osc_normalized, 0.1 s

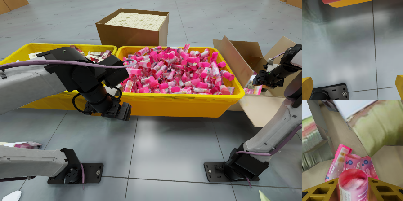R 397 -590 110, 39 -17 -91, -41 -91 0, 28. L 162 158 183, 16 -3 -99, -18 -98 0, 94. Camera -87 13 566, 64 -1 -77, -1 -100 0

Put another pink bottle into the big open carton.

[0.002, -0.007, -0.017, 0.000, 0.000, 0.000, 0.55, 0.000, 0.000, 0.000, 0.000, 0.000, 0.000, -0.99]
